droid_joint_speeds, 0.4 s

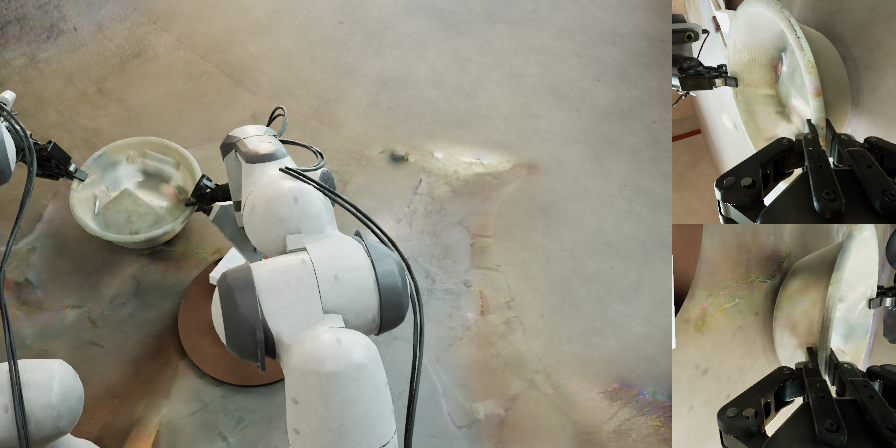R joints 32 47 7 -91 86 140 -38, 537 316 88, -5 85 -52, -2 52 85, 14. L joints 35 46 18 -88 -53 87 62, 500 564 98, 20 -79 -58, -5 59 -81, 12. Camera -73 -260 1145, 53 23 -82, 40 -92 0

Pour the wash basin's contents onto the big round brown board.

[0.01, -0.01, 0.00, 0.00, -0.02, 0.00, 0.00, 1.00, 0.00, 0.00, 0.00, 0.00, 0.00, 0.00, -0.01, 1.00]
